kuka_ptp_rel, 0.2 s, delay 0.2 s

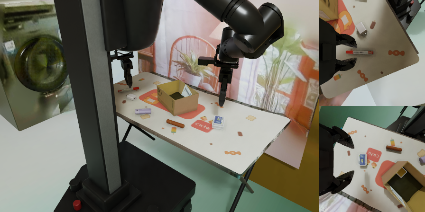R joints -8 -62 44 -116 37 20 71, 293 -302 126, 0 0 -100, 92 40 0, 88. L joints -35 61 -74 -96 -99 -52 -22, 270 319 39, 4 -2 -100, 47 88 0, 41. Camera -644 -723 672, 66 57 -50, 65 -76 0

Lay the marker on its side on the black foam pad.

R: GRIP(88.4)
L: PTP_REL {A1 0.08, A2 -0.85, A3 -0.21, A4 1.17, A5 -0.57, A6 0.39, A7 -0.02}
L: GRIP(7.3)
